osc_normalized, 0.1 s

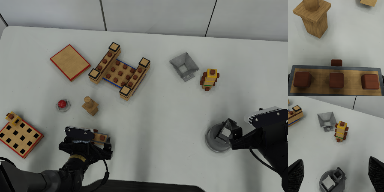R 284 -249 269, 75 25 -61, 36 -93 6, 79. L 255 171 46, 71 -8 -70, -11 -99 1, 95. Camera 28 -14 943, 40 4 -92, 9 -100 0

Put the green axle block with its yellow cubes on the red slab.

[0.043, 0.010, -0.013, 0.018, -0.001, -0.016, -0.60, 0.000, -0.024, 0.017, 0.002, -0.001, -0.037, -0.10]
